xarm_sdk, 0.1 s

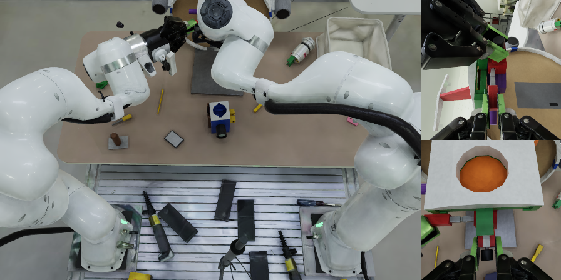R 505 19 315, 58 -2 -82, -5 -100 -1, 22. L 532 99 319, 54 -84 -7, -11 1 -99, 13. Camera -245 18 1165, 42 2 -91, 2 -100 -1
right.set_servo_cartesian([504.9, 19.1, 315.4, -179.1, -35.2, -3.6])
right.set_gripper_position(214)
left.set_servo_cartesian([532.4, 98.7, 318.6, -93.8, -5.1, -146.7])
left.set_gripper_position(129)

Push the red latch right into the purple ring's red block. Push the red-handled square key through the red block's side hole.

right.set_servo_cartesian([511.4, 19.0, 314.5, -179.5, -34.7, -3.4])
right.set_gripper_position(0)
left.set_servo_cartesian([532.4, 98.8, 318.7, -93.8, -5.2, -146.6])
left.set_gripper_position(0)
